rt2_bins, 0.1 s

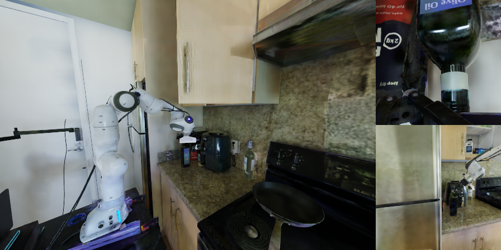R 609 166 265, 33 68 -66, -88 47 3, 87. Camera -41 -739 563, 61 78 -14, 79 -61 -1

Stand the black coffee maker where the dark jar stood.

0 129 129 127 128 127 127 1
